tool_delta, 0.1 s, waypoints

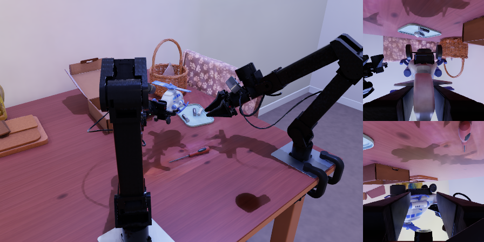R 94 520 970, -89 45 -9, 7 -6 -100, 38. L -66 479 940, 41 25 87, -91 2 42, 24. Camera 633, 0 50 87, 100 0 0

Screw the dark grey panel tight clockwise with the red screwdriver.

R492480463519511512502 L523501508499498502476
